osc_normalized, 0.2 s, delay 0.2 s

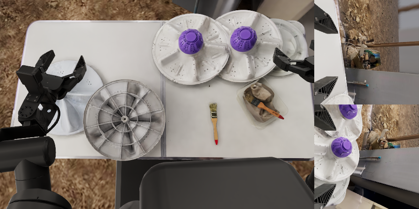R 480 -338 258, 78 19 -59, 25 -97 2, 108. L 438 351 221, 93 -14 -34, -15 -99 -1, 93. Camera 148 57 892, 20 1 -98, 4 -100 0

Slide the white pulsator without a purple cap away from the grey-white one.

[0.000, 0.000, 0.000, 0.000, 0.000, 0.000, -1.00, -0.143, 0.048, -0.109, -0.013, 0.052, 0.112, -0.39]
